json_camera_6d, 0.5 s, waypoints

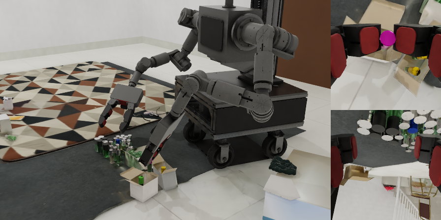R -307 94 2112, -33 79 -51, 94 21 -27, 106. L -83 230 1665, -40 72 57, 49 -36 80, 2. Camera 947, 0 -94 -34
{"right": {"position": [-0.307, 0.094, 2.112], "rotation": [0.108, 0.572, 0.813, 0.939, 0.211, -0.273], "gripper": 0.106}, "left": {"position": [-0.083, 0.230, 1.665], "rotation": [-0.777, -0.594, 0.208, 0.487, -0.356, 0.798], "gripper": 0.002}}

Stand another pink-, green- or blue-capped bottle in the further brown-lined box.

{"right": {"position": [-0.311, 0.091, 2.115], "rotation": [0.111, 0.571, 0.813, 0.938, 0.210, -0.275], "gripper": 0.106}, "left": {"position": [-0.089, 0.256, 1.664], "rotation": [-0.779, -0.589, 0.216, 0.486, -0.350, 0.801], "gripper": 0.000}}
